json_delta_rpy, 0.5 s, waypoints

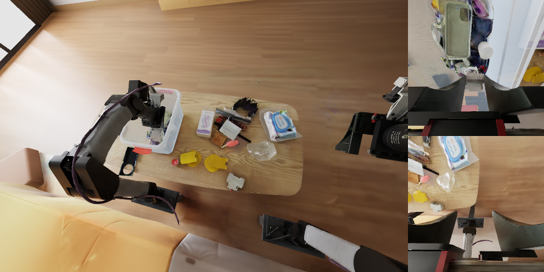R 272 -350 315, 46 1 -89, 1 -100 -1, 87. L 312 357 150, 33 2 -94, 1 -100 -1, 44. Camera 54 -2 728, 38 19 -90, 23 -97 -11

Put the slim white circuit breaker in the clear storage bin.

{"right": {"position": {"x": 0.1, "y": 0.0, "z": 0.2}, "rotation": {"roll": 0.0, "pitch": -0.1, "yaw": 0.0}}, "left": {"position": {"x": -9.1, "y": 1.6, "z": -33.1}, "rotation": {"roll": -0.7, "pitch": -2.9, "yaw": 0.6}, "grip": 0.00}}
